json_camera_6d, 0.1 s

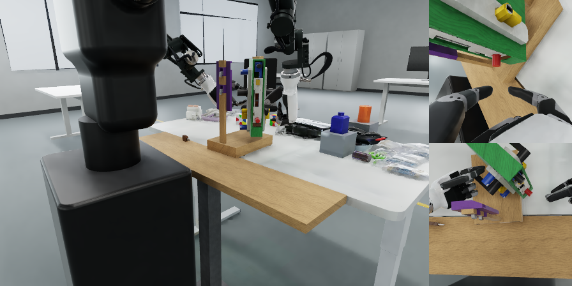R 179 -85 902, -59 44 68, 72 67 20, 20, tips -3 116 203, -4 156 209, -13 120 143, -34 125 145, -52 130 146. L 114 -179 1049, 91 11 -39, 20 73 66, 36, tips 11 107 207, 12 163 212, 20 120 144, 41 126 145, 59 131 145. Camera 348, -1 -95 -30
{"right": {"position": [0.179, -0.085, 0.902], "rotation": [0.368, -0.605, 0.706, 0.720, 0.666, 0.196], "gripper": 0.020, "thumb": [-0.003, 0.116, 0.203], "index": [-0.004, 0.156, 0.209], "middle": [-0.013, 0.120, 0.143], "ring": [-0.034, 0.125, 0.145], "little": [-0.052, 0.130, 0.146]}, "left": {"position": [0.114, -0.179, 1.049], "rotation": [-0.356, 0.679, -0.642, 0.199, 0.726, 0.658], "gripper": 0.036, "thumb": [0.011, 0.107, 0.207], "index": [0.012, 0.163, 0.212], "middle": [0.020, 0.120, 0.144], "ring": [0.041, 0.126, 0.145], "little": [0.059, 0.131, 0.145]}}

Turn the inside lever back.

{"right": {"position": [0.191, -0.081, 0.872], "rotation": [0.370, -0.608, 0.702, 0.719, 0.666, 0.197], "gripper": 0.026, "thumb": [-0.003, 0.116, 0.203], "index": [-0.004, 0.156, 0.208], "middle": [-0.013, 0.120, 0.143], "ring": [-0.034, 0.125, 0.145], "little": [-0.052, 0.130, 0.146]}, "left": {"position": [0.110, -0.164, 1.050], "rotation": [-0.368, 0.647, -0.668, 0.179, 0.755, 0.631], "gripper": 0.040, "thumb": [0.011, 0.107, 0.207], "index": [0.012, 0.163, 0.212], "middle": [0.020, 0.120, 0.144], "ring": [0.041, 0.126, 0.145], "little": [0.059, 0.131, 0.145]}}
